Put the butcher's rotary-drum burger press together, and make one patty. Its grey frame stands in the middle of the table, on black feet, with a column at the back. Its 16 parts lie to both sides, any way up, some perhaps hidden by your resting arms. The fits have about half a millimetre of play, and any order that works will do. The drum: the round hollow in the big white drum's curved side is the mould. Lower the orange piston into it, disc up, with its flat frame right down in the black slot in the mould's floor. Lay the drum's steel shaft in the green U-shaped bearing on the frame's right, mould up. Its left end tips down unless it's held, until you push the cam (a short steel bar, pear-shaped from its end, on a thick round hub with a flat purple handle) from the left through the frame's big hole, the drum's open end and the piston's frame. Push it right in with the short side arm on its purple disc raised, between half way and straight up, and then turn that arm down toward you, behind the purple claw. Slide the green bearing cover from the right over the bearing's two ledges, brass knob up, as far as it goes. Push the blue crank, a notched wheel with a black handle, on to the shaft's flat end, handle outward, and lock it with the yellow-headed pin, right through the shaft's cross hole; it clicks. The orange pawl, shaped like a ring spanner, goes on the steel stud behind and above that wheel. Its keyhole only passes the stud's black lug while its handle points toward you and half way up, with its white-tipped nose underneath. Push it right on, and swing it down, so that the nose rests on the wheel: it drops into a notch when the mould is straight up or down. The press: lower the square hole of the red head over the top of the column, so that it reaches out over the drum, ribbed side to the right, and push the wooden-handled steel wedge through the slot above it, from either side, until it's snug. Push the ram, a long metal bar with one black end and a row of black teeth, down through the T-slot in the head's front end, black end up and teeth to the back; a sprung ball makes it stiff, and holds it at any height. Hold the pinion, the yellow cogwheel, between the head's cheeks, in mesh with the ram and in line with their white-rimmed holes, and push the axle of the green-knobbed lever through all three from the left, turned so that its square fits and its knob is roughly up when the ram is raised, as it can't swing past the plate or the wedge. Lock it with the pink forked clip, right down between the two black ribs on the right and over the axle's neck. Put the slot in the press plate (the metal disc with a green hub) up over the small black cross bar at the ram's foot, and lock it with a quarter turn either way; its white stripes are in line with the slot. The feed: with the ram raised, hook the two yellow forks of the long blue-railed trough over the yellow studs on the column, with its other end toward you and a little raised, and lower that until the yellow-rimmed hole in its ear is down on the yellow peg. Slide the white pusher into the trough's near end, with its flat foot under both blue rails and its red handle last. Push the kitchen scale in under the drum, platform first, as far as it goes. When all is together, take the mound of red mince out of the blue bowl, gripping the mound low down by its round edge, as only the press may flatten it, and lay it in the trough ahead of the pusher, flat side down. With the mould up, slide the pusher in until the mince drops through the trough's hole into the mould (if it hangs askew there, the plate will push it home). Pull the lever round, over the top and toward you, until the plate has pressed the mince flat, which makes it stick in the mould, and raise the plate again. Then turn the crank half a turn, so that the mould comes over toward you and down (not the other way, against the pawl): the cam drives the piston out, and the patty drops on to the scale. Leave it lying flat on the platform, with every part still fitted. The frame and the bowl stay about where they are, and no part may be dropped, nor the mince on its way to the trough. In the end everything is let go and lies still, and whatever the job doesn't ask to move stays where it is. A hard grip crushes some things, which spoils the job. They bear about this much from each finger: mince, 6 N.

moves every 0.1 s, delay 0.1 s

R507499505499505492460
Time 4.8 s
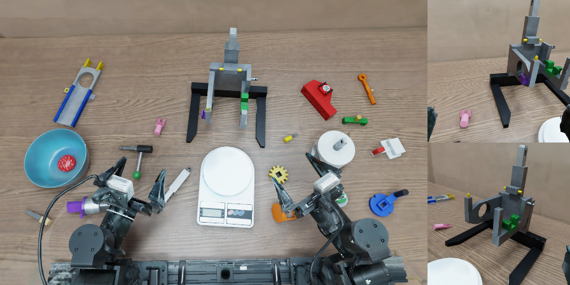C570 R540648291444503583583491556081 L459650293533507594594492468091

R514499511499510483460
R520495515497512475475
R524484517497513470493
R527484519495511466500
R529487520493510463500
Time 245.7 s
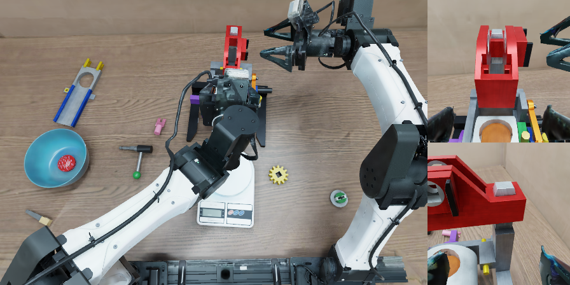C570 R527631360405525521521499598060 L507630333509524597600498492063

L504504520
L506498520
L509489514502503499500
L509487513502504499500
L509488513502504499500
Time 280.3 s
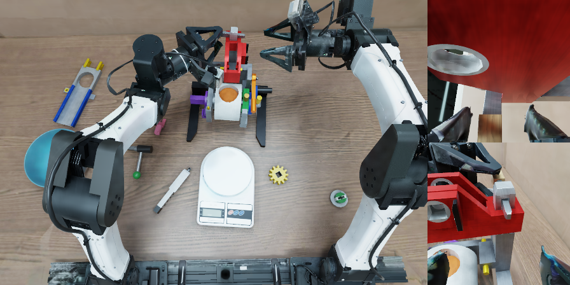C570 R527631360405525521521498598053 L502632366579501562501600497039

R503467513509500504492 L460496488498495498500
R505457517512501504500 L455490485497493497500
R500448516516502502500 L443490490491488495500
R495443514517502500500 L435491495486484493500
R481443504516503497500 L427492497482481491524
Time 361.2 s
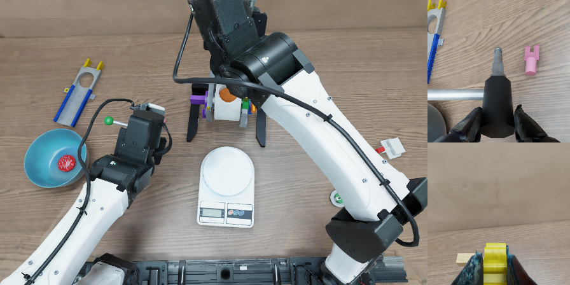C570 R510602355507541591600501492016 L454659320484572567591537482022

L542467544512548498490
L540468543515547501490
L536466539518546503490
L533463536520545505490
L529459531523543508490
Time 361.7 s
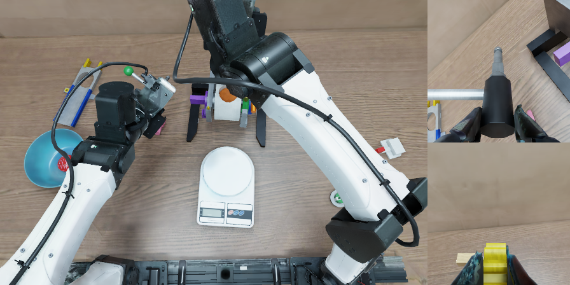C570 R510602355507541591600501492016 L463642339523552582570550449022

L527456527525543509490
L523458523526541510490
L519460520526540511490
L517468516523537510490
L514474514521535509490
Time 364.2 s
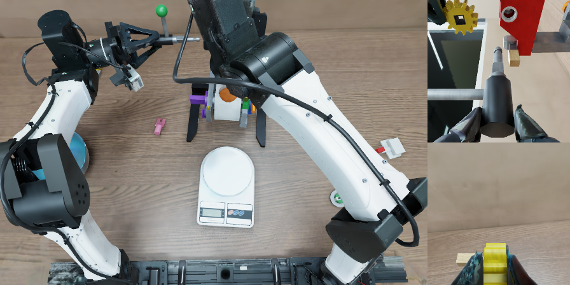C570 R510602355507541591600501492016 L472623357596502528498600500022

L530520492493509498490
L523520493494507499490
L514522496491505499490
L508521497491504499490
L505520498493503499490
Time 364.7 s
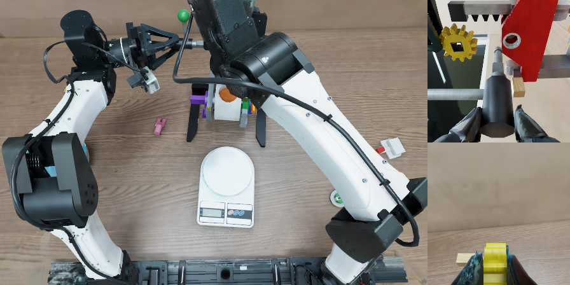C570 R510602355507541591600501492016 L479623355598501522498600501022

L505520498493503499490
L505519498493503499490
L505518498493503499490
L504516499493503499490
L503513499495503499490
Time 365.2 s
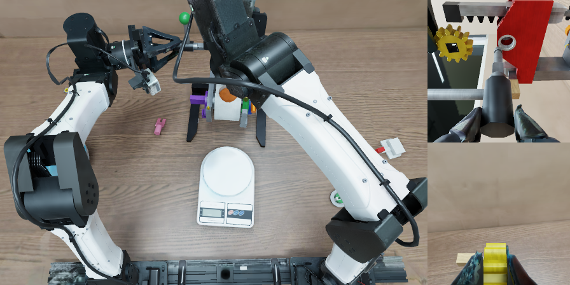C570 R510602355507541591600501492016 L480626355598502522499600498022

L501507499497502499490
L501502498
L501500498
hold
hold
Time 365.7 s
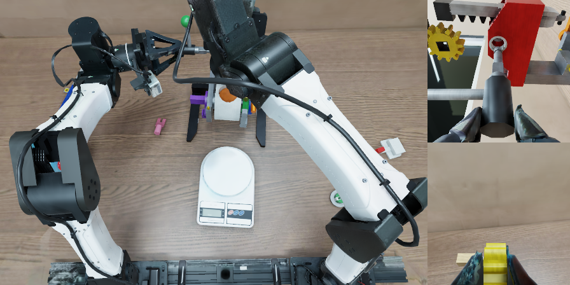C570 R510602355507541591600501492016 L481628354598501520500600494022

hold
hold
hold
hold
R500503500501500499508
R501505499501500498500
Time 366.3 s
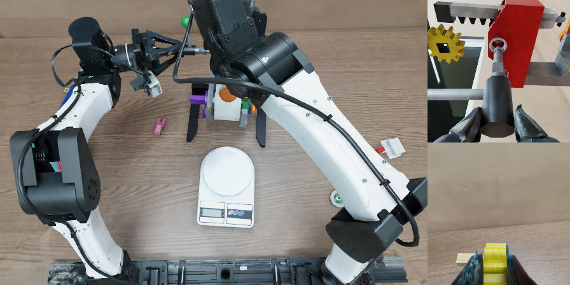C570 R509602355507540591600502492016 L481628354598501520500600495022

R502509498501500497500
R503510496501500496500
R504504494502500497500
R505497491503500498500
R506493490503500499500
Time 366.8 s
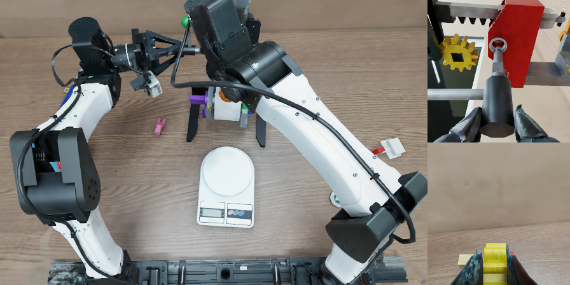C570 R508608357507539592600501492016 L481628354598501520500600495022

R507490489503500499500
R507492490
R506493490
R506495490
R506496491
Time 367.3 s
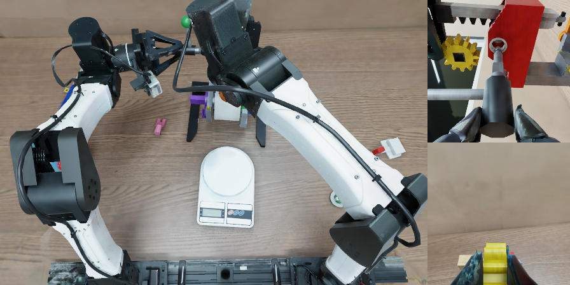C570 R508608357506537593600502492016 L481628354598501520500600495022

R506499491
R506501491500501497500
R506504491500501497500
R505507491499500497500
R505509491499500497500
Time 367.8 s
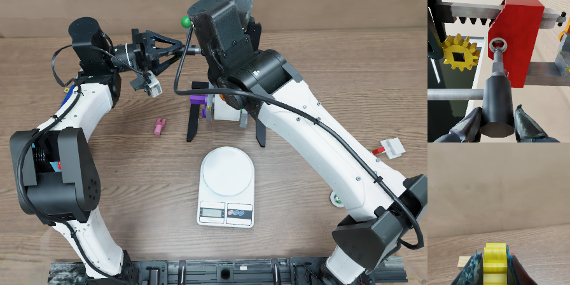C570 R508608357506536593600503492016 L481628354598501520500600495022

R505510492499500496500
R505510492499500496500
R505510492498500496500
R505508492498500497500
R504507492499500497500
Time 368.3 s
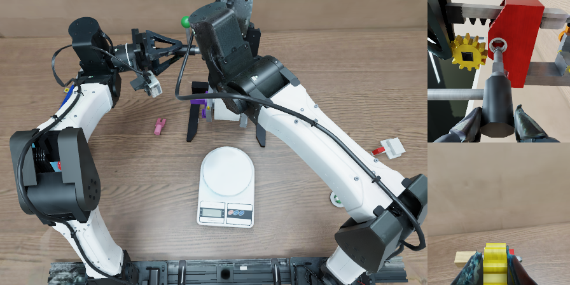C570 R508611357507536593600503492016 L481628354598501520500600495022

R504507492
R505507492499500497500
R505508491498500497500
R505510492498500497500
R504513492498500496500
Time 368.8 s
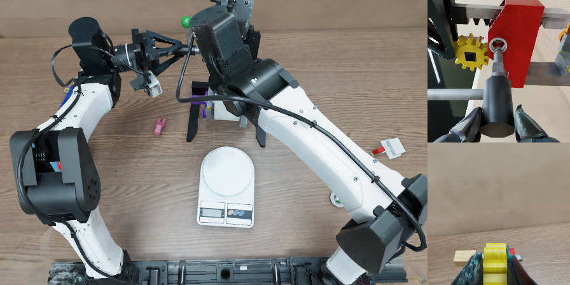C570 R508612357506535593600504492016 L481628354598501520500600495022

R504516492498500496500
R504519492497500496500
R504523492496500495500
R503526492495500495500
R503528493495500494500
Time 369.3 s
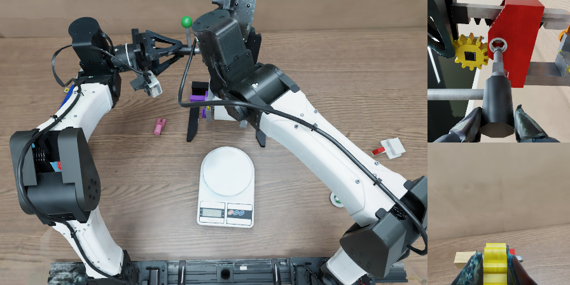C570 R509612356506532595599506492016 L481628354598501520500600495022

R503529493494499494500
R503531493494499494500
R502534493493499493500
R502536493493499493500
R502537493492499492500
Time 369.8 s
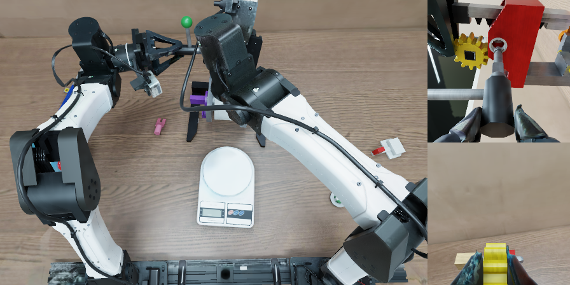C570 R509612356506530595599508492016 L481628354598501520500600495022

R501537493492499492500
R501537494491499492500
R501537494491499491500
R501537494491499491500
R501537494491499492500
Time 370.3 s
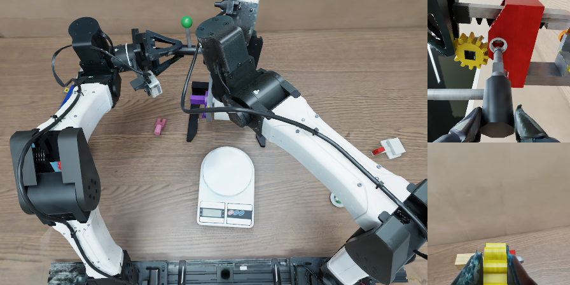C570 R509612356506529595599509491016 L481628354598501520500600495022

R500535495491499492500
R500535495491499492500
R500535495491499492500
R500535495491499492500
R500535495491499492500
R500535495491499492500
R500535495491499492500
R500535495491499492500
R500535495491499492500
R500535495491499492500
R500500500500500500500
hold
R500502500
R500503499
R500503499
R500503499
R500503499
R500503499
R500503499
R500501500
R500499500
R499498500499500499500
R500498500498500498500
hold
R498500501499499498500
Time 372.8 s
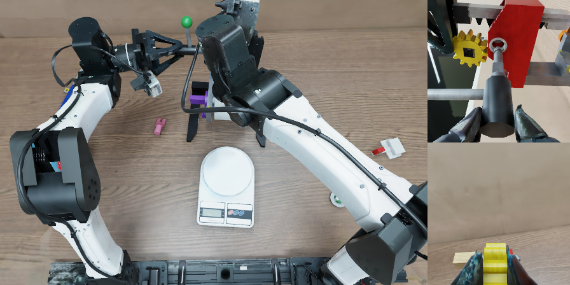C570 R510611355506531595599507491016 L481628354598501520500600495022

R498500501499499498500
R498501501498499498500
R498501501498499498500
R499494502
R499487501501500500500
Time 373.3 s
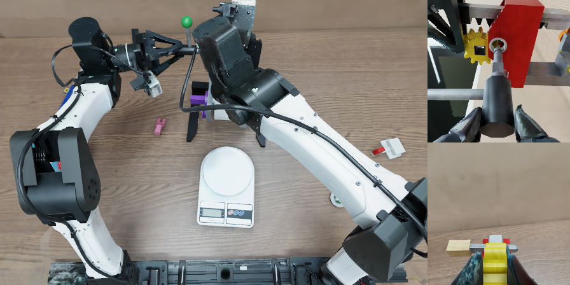C570 R509615355507536593600502492016 L481628354598501520500600495022

R500487500
R500489499500499500500
R499493499
R499494499499499500500
R500496499
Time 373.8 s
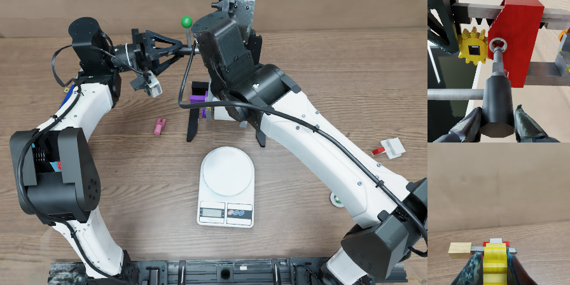C570 R509613355507536593600501492016 L481628354598501520500600495022

R500497499499500499500
R500496499
R500496499
R500496499
R500496499
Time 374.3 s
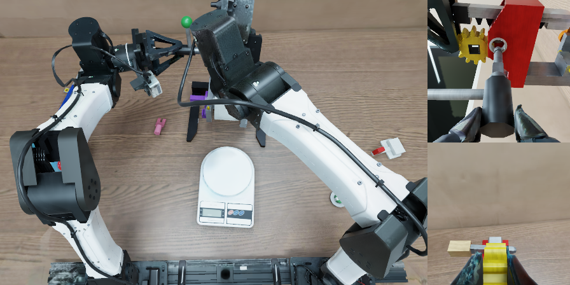C570 R509613355507537592600499492016 L481628354598501520500600495022

R500496499
R500497500
R500498500
hold
hold
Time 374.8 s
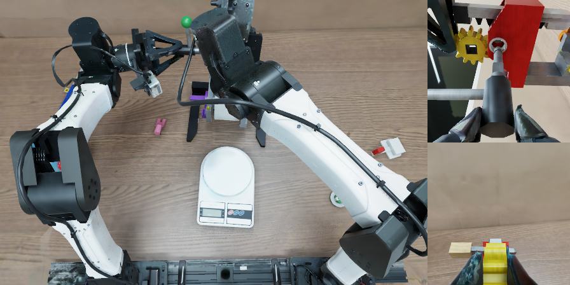C570 R509612355507537593600500492016 L481628354598501520500600495022

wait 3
R501499500
hold
hold
R501500500
hold
R501501500
R501502500
R501502500
R501503500
R501504500
R501504500
R501505500
R501505500
R501506500
R501507499
R501508499
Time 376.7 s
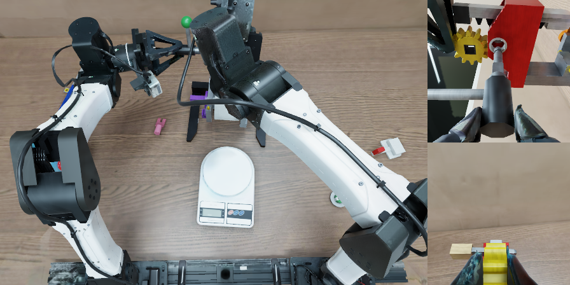C570 R509611355507536593600500492016 L481628354598501520500600495022

R502508499
R502509499
R502510499
R502510499
R502507498
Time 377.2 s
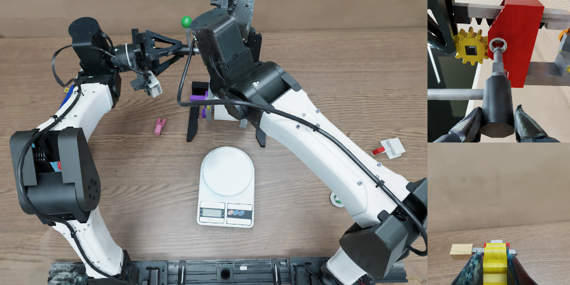C570 R509613355507537593600500492016 L481628354598501520500600495022

R501502499
hold
hold
R501499499
R501498499
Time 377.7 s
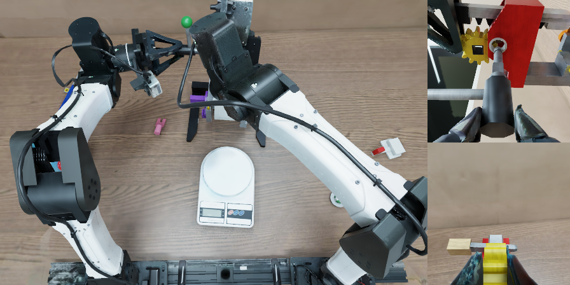C570 R509614355507537592600499492016 L481628354598501520500600495022

R502498499
R501497499
R501497499
R501497499
R501497499
R501497499
R501497499
R501498499
R501499499
R501500499
R501501499
R501504499
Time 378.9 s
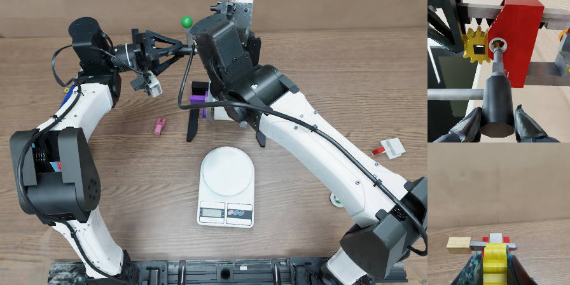C570 R509615355507537592600499493016 L481628354598501520500600495022

R501506499
R501507500
R501508500
R501507500
R500507499
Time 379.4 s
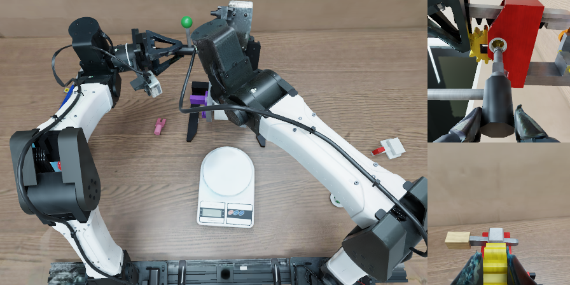C570 R509618354507537593600500493016 L481628354598501520500600495022

R501507499
R501508500
R501509500
R501509500
R501509500
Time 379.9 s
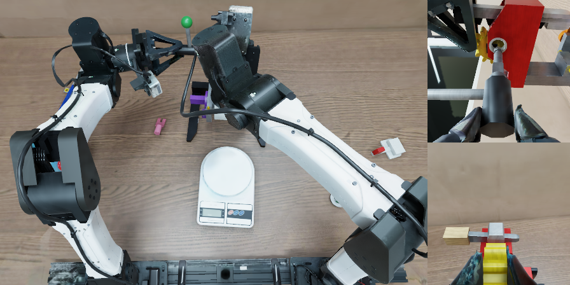C570 R509620354507537593600500493016 L481628354598501520500600495022

R501508499
R501506500
R501504500
R501503500
R501503500
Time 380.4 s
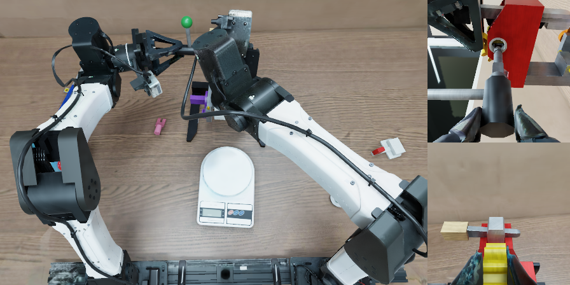C570 R509621354507537593600500493016 L481628354598501520500600495022

R501503500
R501502500
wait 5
R501501501499501500500 L500500500500500501508
R502501502498501501500
R502501502497501501500 L500496500502500501500
R501500503496500500500 L499493501501500501500
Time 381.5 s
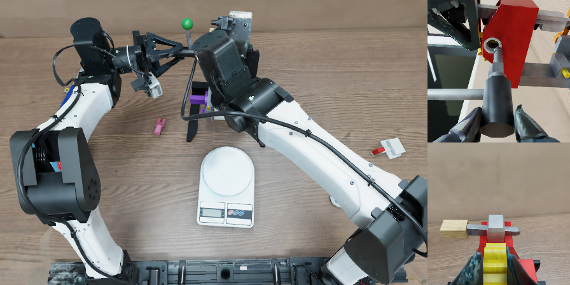C570 R509622353507539592600500493016 L481630354598502520499600493022

R499497503496500501500 L499494501
R499496505497500501500 L499495500499499500500
R498496506497500501500 L499495499499499500500
R499497506 L499496499496499500500
R499497507497500501500 L500497498495500500500
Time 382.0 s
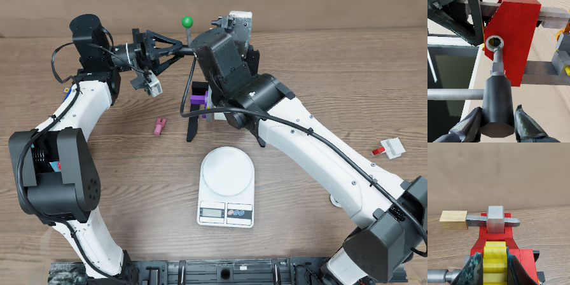C570 R509623352506543590600500493016 L481630355598503520499600490022

R499497508 L501495498496500501500
R499497508497500501500 L501492498
R499497508497500501500 L501491498501500501500
R499497508497500501500 L501490498500500501500
R499497508497500501500 L501491497
